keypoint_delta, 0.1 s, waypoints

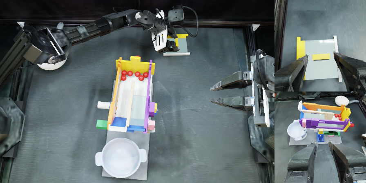R 173 563 198, -87 48 10, 11 -1 99, 20. L 134 845 503, 70 71 -3, 2 -6 -100, 49. Camera 868, -1 94 35, 100 1 0

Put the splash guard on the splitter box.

R499500501500500495501501504 L500500501501499495500500504
